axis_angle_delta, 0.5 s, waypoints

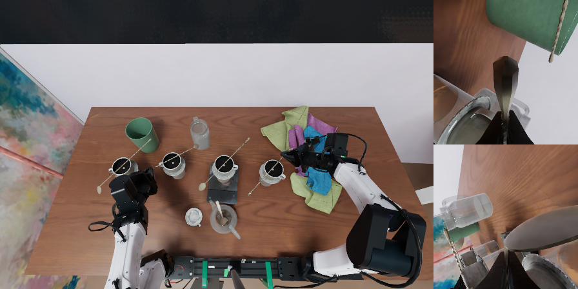R 402 -204 150, 46 69 -56, -41 -40 -82, 3. L 329 331 154, 86 3 -50, 48 28 83, 3. Camera 72 57 848, 47 2 -88, 1 -100 -1

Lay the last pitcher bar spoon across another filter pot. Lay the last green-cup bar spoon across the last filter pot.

right position: -0.1 0.1 -0.1; rotation: 0.77 -0.11 0.63 0.4; gripper: 0.0
left position: -0.1 -0.1 -0.2; rotation: -0.65 0.55 -0.53 0.9; gripper: 0.0
